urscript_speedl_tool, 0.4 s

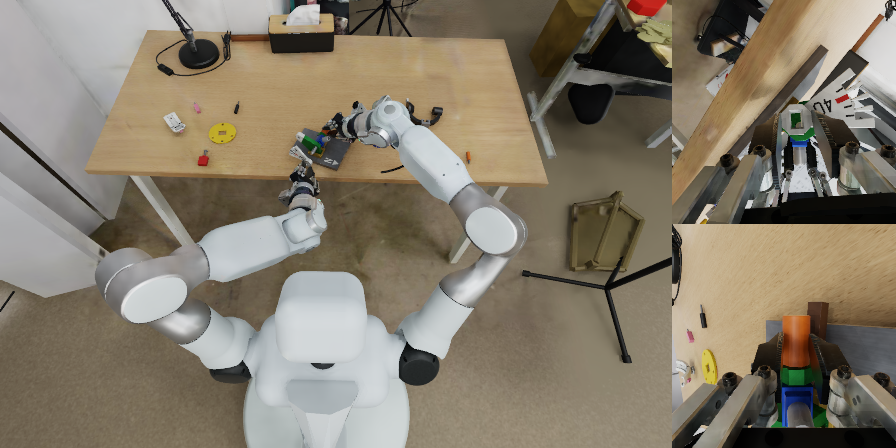R -23 832 777, -55 66 51, 63 73 -26, 20. L -79 843 653, 0 36 93, -63 -72 28, 23. Camera 877, 1 88 48, 100 -1 0

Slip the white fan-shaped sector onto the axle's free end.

speedl(in_tool([0.000, 0.000, 0.000, 0.00, 0.00, 0.00]), a=5) # right
rq_move(235) # right
speedl(in_tool([-0.015, -0.001, 0.024, 0.00, 0.00, 0.00]), a=5) # left
rq_move(225) # left
